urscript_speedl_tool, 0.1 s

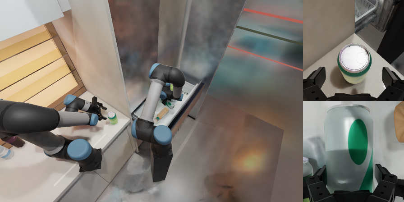R 172 1309 1012, 10 99 -8, -78 3 -63, 68. L -357 959 635, 63 76 13, 20 0 -98, 85. Camera 1381, 0 78 62, 100 0 0

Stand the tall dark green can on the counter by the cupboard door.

speedl(in_tool([0.003, 0.004, -0.020, 0.00, 0.02, -0.02]), a=5) # right
rq_move(173) # right
speedl(in_tool([0.000, 0.000, 0.000, 0.00, 0.00, 0.00]), a=5) # left
rq_move(1) # left
